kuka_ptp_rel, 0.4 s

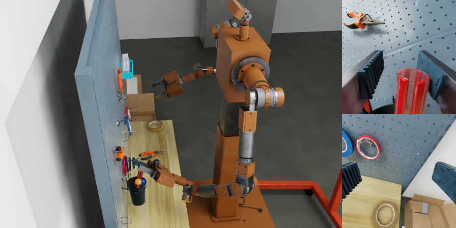R joints 69 -70 -83 -119 14 29 -9, 386 -396 287, 94 0 -35, 10 -96 27, 88. L joints -92 -73 142 -66 126 86 -123, 505 321 333, 81 10 58, 29 -92 -24, 42. Camera 491 1561 1452, -8 -82 -56, -99 10 0

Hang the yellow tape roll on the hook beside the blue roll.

L: PTP_REL {A1 2.25, A2 2.00, A3 0.60, A4 -6.50, A5 -0.36, A6 -1.01, A7 3.72}
